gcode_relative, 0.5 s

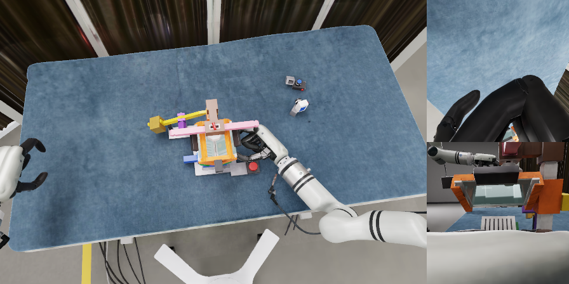R 380 -75 86, 1 99 12, 100 -1 -1, 22, tips -17 97 107, -35 118 134, -30 86 77, -42 86 60, -61 81 54. L 370 359 179, 32 -46 -83, 91 -9 40, 45, tips 12 90 118, 34 127 143, 31 83 84, 45 84 67, 61 81 58. Camera 147 10 760, 35 -5 -93, -14 -99 0

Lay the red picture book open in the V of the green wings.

T1 G91 G1 X0.0 Y0.0 Z0.0 A0.0 B0.0 C0.0 S34.6
T1 M100 (thumb) -0.4 -0.5 1.1
T1 M100 (index) -0.2 2.0 0.6
T2 G91 G1 X0.0 Y0.0 Z0.0 A0.0 B0.0 C0.0 S51.2
